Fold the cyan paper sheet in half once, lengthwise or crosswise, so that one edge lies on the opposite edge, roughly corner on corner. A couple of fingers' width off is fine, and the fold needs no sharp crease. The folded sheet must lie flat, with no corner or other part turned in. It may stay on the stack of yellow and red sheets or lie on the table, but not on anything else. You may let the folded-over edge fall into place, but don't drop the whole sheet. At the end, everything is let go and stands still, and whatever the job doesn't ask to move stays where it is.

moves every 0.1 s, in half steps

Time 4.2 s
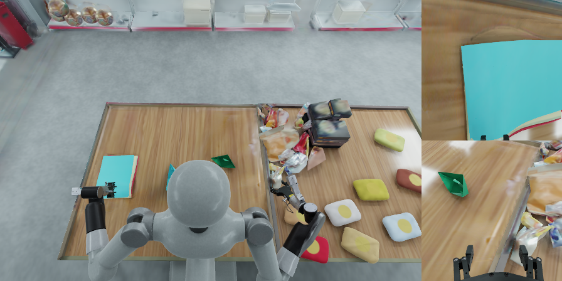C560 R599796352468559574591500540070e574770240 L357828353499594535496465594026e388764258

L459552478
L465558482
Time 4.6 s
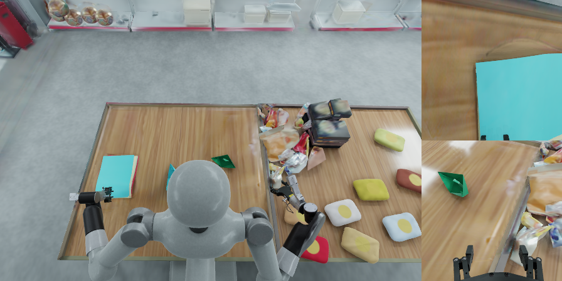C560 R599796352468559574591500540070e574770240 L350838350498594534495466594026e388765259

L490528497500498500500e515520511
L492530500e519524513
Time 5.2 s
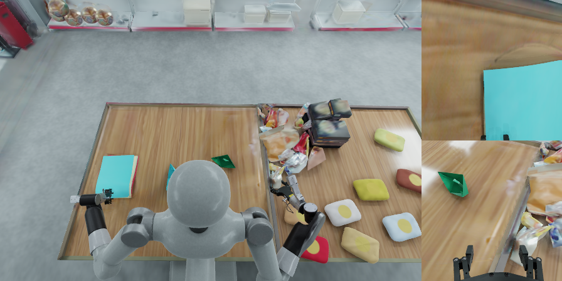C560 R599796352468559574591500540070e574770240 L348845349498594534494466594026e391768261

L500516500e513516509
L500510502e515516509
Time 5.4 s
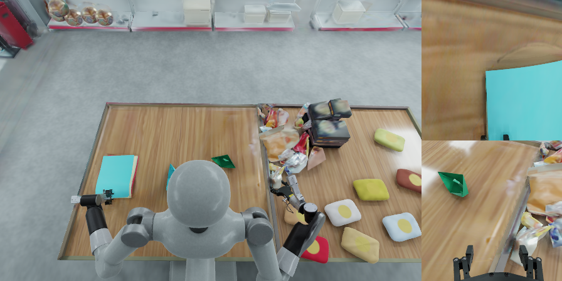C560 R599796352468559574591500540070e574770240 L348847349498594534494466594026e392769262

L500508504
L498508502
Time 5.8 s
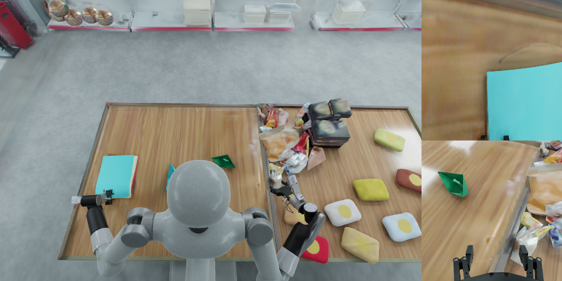C560 R599796352468559574591500540070e574770240 L348848349498594534494466594024e392770263

L502506502500500500487
L500506502500500500478
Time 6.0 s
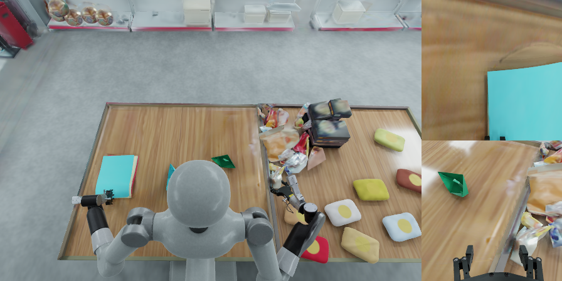C560 R599796352468559574591500540070e574770240 L348849349498594534494466594012e393771263

L500504502500500500485
L500502502500500500492
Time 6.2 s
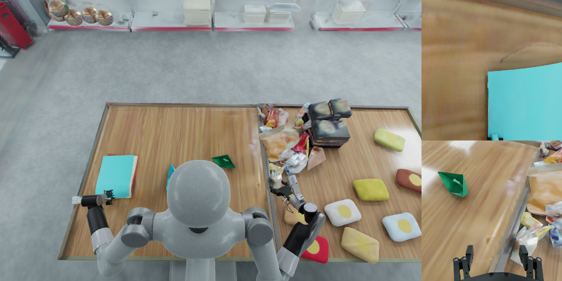C560 R599796352468559574591500540070e574770240 L348850349498594534493466594008e393771263

L500502502500500500492
L500500502500500500492
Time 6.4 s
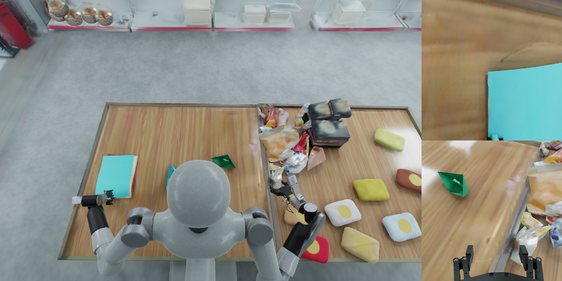C560 R599796352468559574591500540070e574770240 L348850349498594534493466594008e393771263

hold
hold
hold
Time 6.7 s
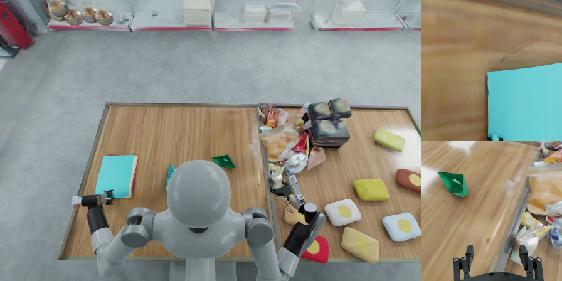C560 R599796352468559574591500540070e574770240 L348850349498594534493466594008e393771263

L500480502
L500462500
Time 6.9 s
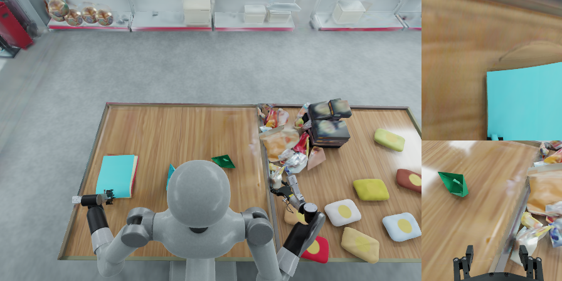C560 R599796352468559574591500540070e574770240 L349847349498594534493466594008e392770263

L496442504
L496430508
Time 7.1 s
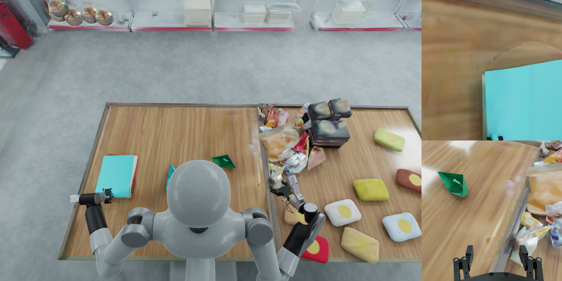C560 R599796352468559574591500540070e574770240 L349841350499594533493467594008e392769262

L493418520
L494412528
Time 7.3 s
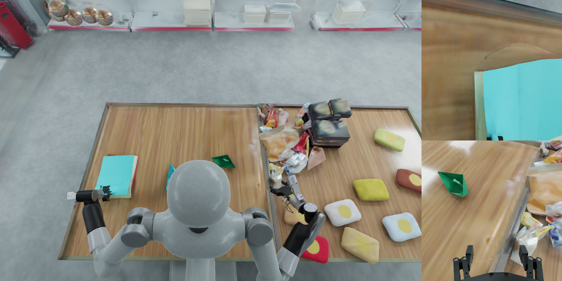C560 R599796352468559574591500540070e574770240 L349833352499594533493467594008e390768263

L492410543
L493410554
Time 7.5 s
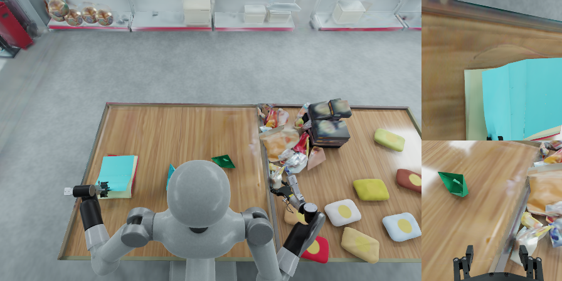C560 R599796352468559574591500540070e574770240 L349827354499594533493467594008e388767265

L492420571e452464543
L493430581e449458555
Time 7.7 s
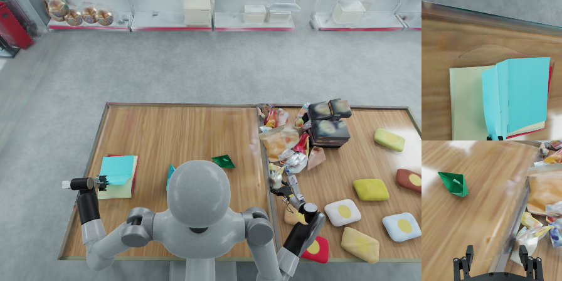C560 R599796352468559574591500540070e574770240 L348817363499594534493466594008e382763271

L490454577502502504492
L492470575506500502492
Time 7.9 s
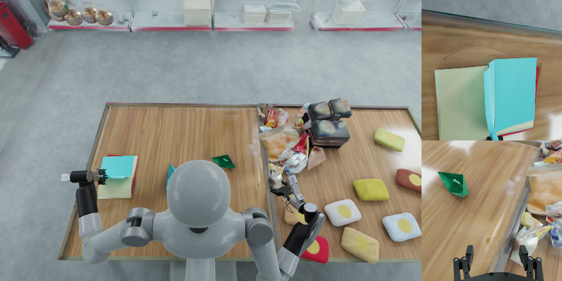C560 R599796352468559574591500540070e574770240 L347813371498594535494465594009e379760276

L494478566506500500492
L494484568506500502492
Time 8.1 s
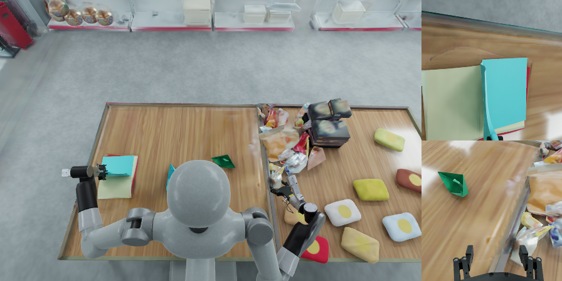C560 R599796352468559574591500540070e574770240 L347811378498593536494463593009e377759281

L494492572508500502492
L496496566506500500492
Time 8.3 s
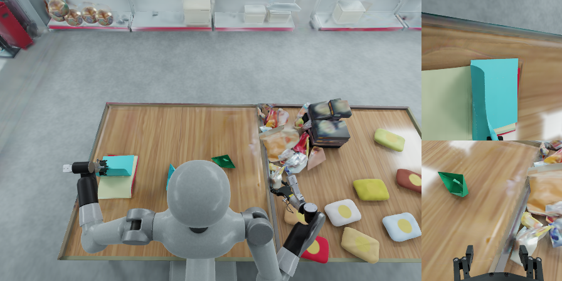C560 R599796352468559574591500540070e574770240 L346811385497592539494461592009e377758287

L496502566506500500492
L494508572508500502492e518516565
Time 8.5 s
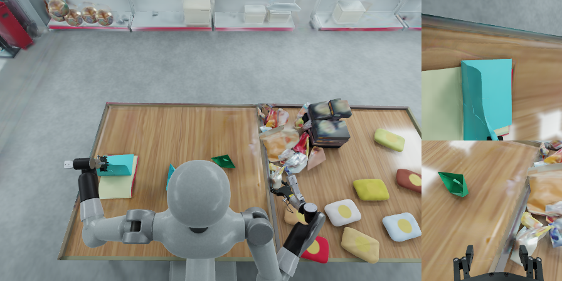C560 R599796352468559574591500540070e574770240 L345811391496591540494459591009e377759292

L498512564506500500492e524520563
L504520566508500498492
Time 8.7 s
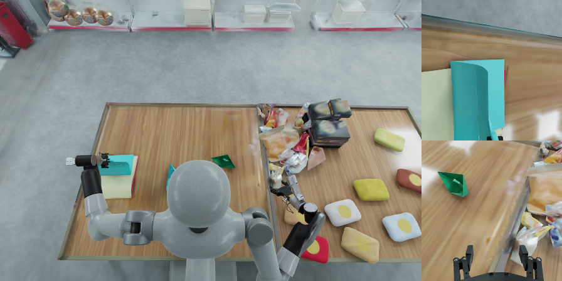C560 R599796352468559574591500540070e574770240 L345813398496590542494457590009e379760299

L498528566508500500492
L501530556
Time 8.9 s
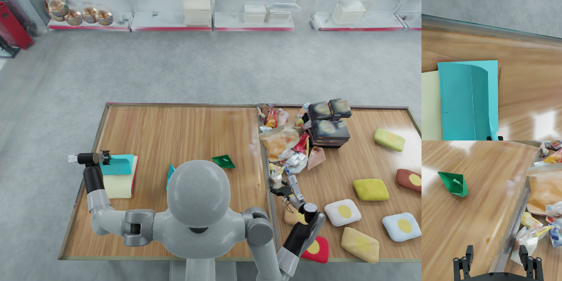C560 R599796352468559574591500540070e574770240 L344816402496590544494456589009e381761303

L501530552506500498492
L501532548506500500492
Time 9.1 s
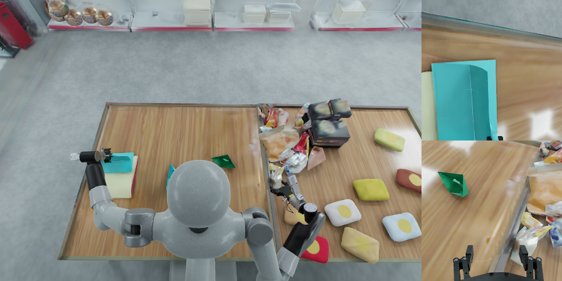C560 R599796352468559574591500540070e574770240 L344820409496589546494454588009e383760309

L502532538504500500492
L502524532
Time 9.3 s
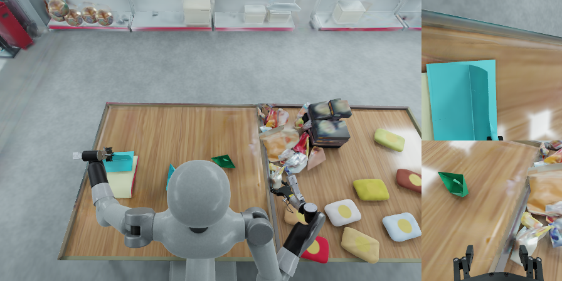C560 R599796352468559574591500540070e574770240 L344822412496588547494453588009e384760312

L501522522
L501518518504500500492
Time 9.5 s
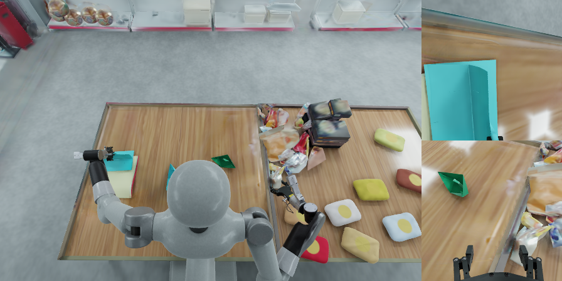C560 R599796352468559574591500540070e574770240 L344824414496588548494452588009e385759315

L501516514
L501514510
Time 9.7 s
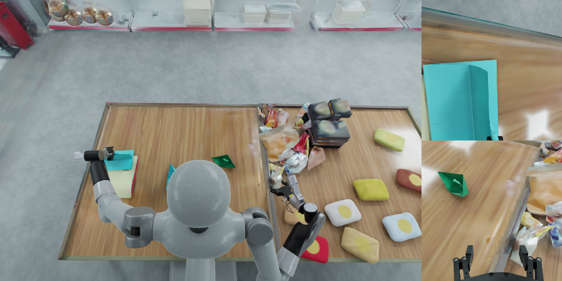C560 R599796352468559574591500540070e574770240 L344826416496587549494451587009e386759316

L503510510
L502508508
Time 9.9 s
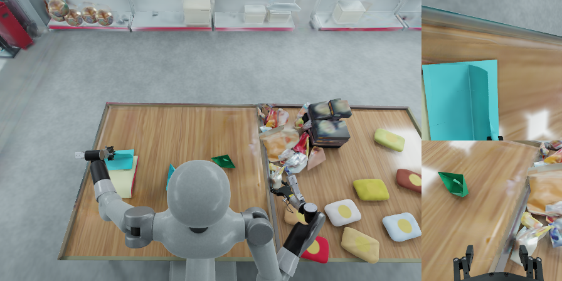C560 R599796352468559574591500540070e574770240 L344827416496587549494451587009e386759318

L502510508
L500510508502500500492
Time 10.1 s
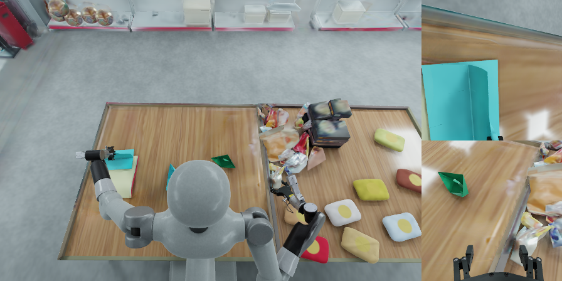C560 R599796352468559574591500540070e574770240 L344828417496587549494451587009e386758319

L502508508
L502506504
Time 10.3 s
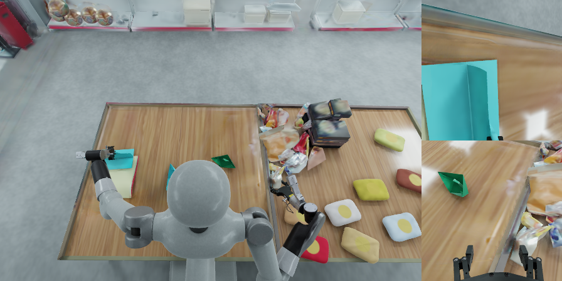C560 R599796352468559574591500540070e574770240 L344829418496587550494450586009e387758319

L502504500
L502504498
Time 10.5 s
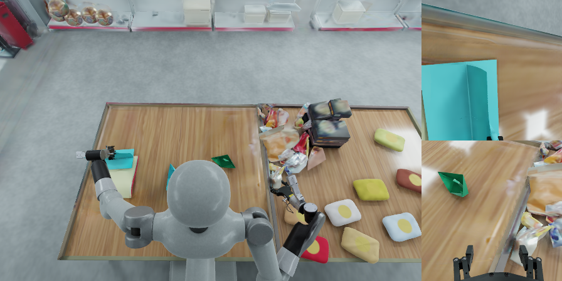C560 R599796352468559574591500540070e574770240 L344829418496587550494450586009e387758319

hold
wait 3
L500502500500500500514
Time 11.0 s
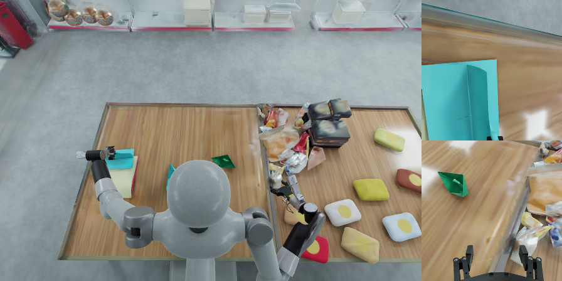C560 R599796352468559574591500540070e574770240 L344829418496586550494450586009e387758319

L500502500500500500508
L500502498500500500505
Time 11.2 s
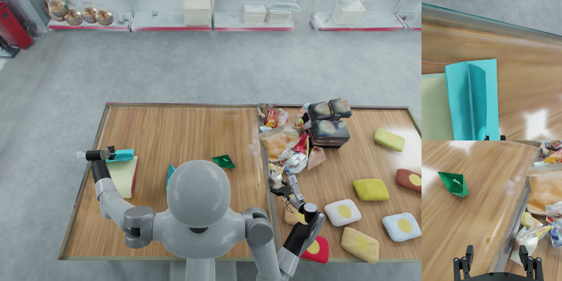C560 R599796352468559574591500540070e574770240 L344829418496587550494450586016e387758319

hold
hold
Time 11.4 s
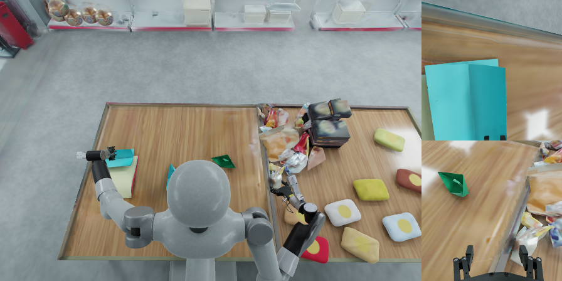C560 R599796352468559574591500540070e574770240 L344830418496587550494450587016e387758319

L498496502
L499498512508500500508
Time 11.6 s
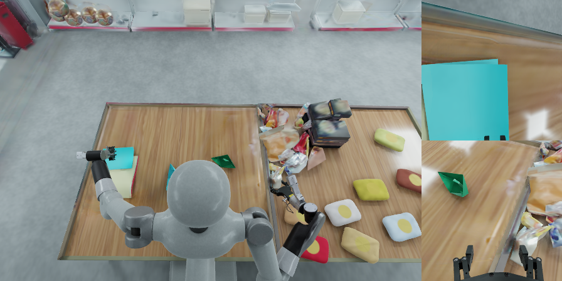C560 R599796352468559574591500540070e574770240 L344829418496586551494449586017e387759319

L497500524516500501508
L497508520516500501511
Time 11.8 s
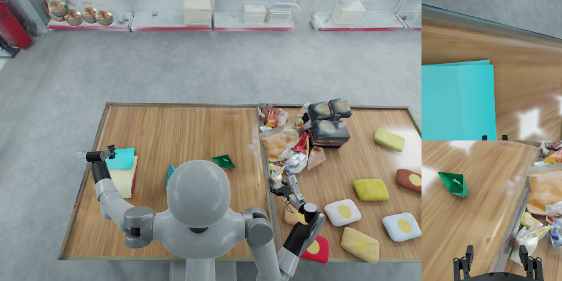C560 R599796352468559574591500540070e574770240 L343829421496582556495443582024e387759319

L501510514514500499507
L501508510510500499500
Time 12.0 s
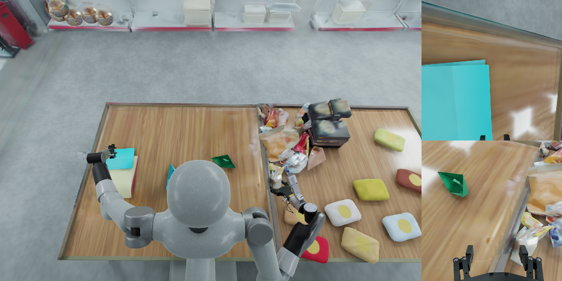C560 R599796352468559574591500540070e574770240 L343829423496580560494440580028e387759319

L501506510508500502500
L501506510510500501500
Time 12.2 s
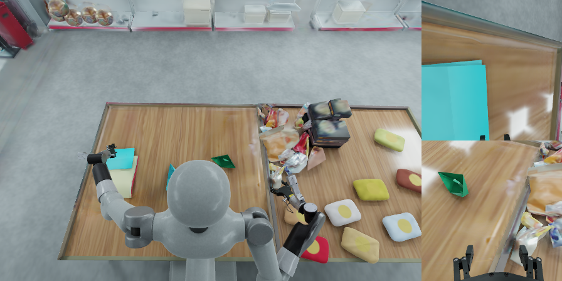C560 R599796352468559574591500540070e574770240 L343829424496577563495436577029e388760318

L500508508510500501500
L498510506508500500500
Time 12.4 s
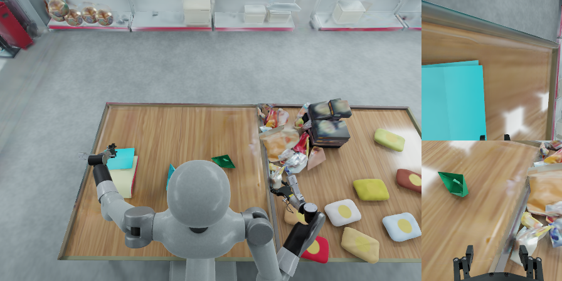C560 R599796352468559574591500540070e574770240 L343830425495575566495434575029e388760318

L500506506508500500500
L500502504
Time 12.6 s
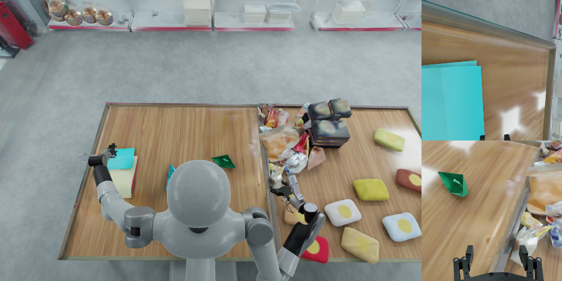C560 R599796352468559574591500540070e574770240 L343830426495573568495432573029e388760318

hold
hold
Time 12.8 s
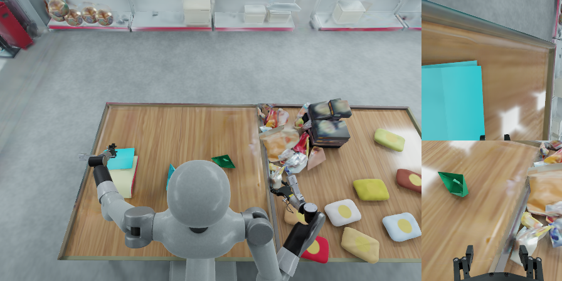C560 R599796352468559574591500540070e574770240 L343830426495573568495432573029e388761318

hold
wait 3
L502482492500500500512
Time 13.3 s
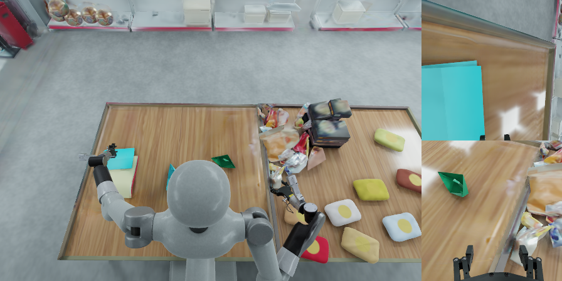C560 R599796352468559574591500540070e574770240 L343830426496573568495432573031e388761317

L503466482500500500512
L502446464500500502521
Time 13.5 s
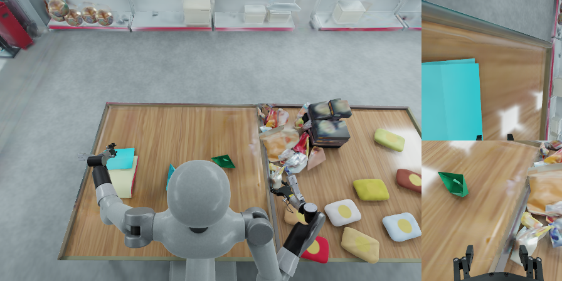C560 R599796352468559574591500540070e574770240 L344827425496573568495432573039e387762314

L507434450500500502515
L513430439500500502520
